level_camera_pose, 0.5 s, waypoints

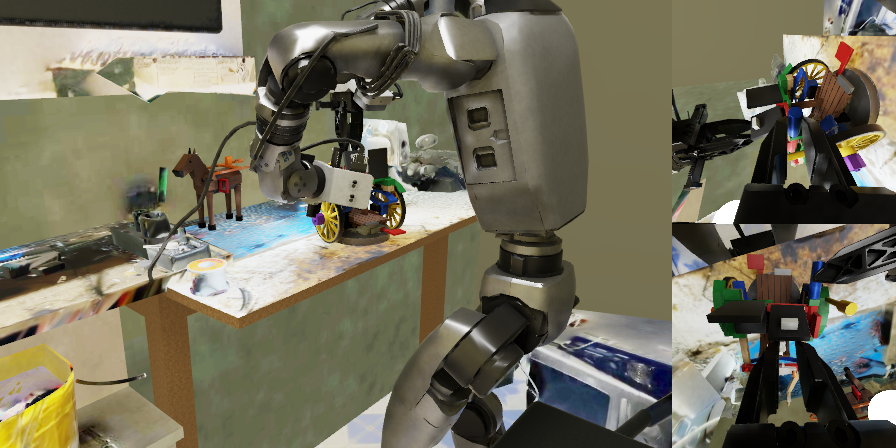R 23 144 928, 2 100 -8, -83 -3 -56, 14. L 23 194 858, 56 24 79, -18 97 -16, 12. Camera 302, 0 29 96, 100 0 0
R506536482502600492417497444014 L506549464556524579482597484012

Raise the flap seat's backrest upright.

R507535479500600492417496444014 L506549464556524579482597484006
